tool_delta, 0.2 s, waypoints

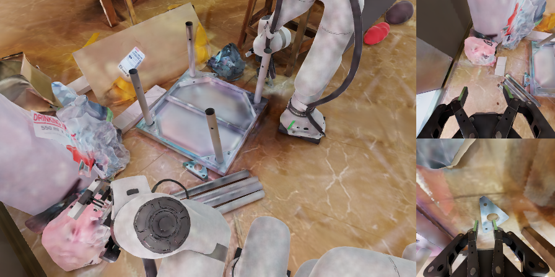R 326 990 1060, 13 98 -13, 70 0 72, 35. L -210 612 146, -46 87 20, 40 0 92, 85. Camera 1024, 0 84 54, 100 0 0

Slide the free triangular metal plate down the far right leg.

R498498510500500500499
